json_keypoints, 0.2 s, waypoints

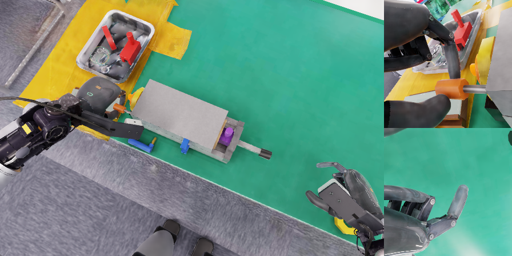R 386 -183 133, 3 68 -73, 100 -4 0, 65, tips 45 104 135, 55 144 151, 32 95 72, 10 104 72, -13 111 70. L 334 378 88, 8 0 -100, -100 -4 -8, 16, tips 38 -127 86, 44 -126 146, 18 -97 70, -3 -104 71, -18 -108 68. Camera 203 77 759, 25 12 -96, 45 -89 0
{"right": {"points": [382.6, -265.2, 220.3, 343.4, -181.7, 132.6, 428.1, -185.1, 132.5], "thumb": [45.3, 104.0, 135.3], "index": [54.7, 144.1, 151.2], "middle": [32.3, 95.3, 71.7], "ring": [9.9, 104.0, 72.4], "little": [-13.2, 111.4, 70.1]}, "left": {"points": [324.2, 378.7, 207.8, 315.7, 377.6, 86.7, 352.0, 379.2, 89.6], "thumb": [38.3, -126.8, 86.0], "index": [43.7, -125.9, 146.3], "middle": [18.2, -96.7, 69.6], "ring": [-2.6, -103.7, 70.7], "little": [-18.5, -107.7, 67.8]}}

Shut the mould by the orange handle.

{"right": {"points": [382.5, -265.1, 220.2, 341.0, -181.5, 132.4, 430.4, -185.0, 132.4], "thumb": [45.3, 104.7, 134.7], "index": [54.6, 143.6, 151.1]}, "left": {"points": [324.2, 378.9, 207.9, 301.4, 378.1, 85.8, 365.4, 380.9, 90.8], "thumb": [39.8, -127.5, 97.7], "index": [44.1, -128.3, 147.4], "ring": [-2.6, -103.7, 70.8]}}
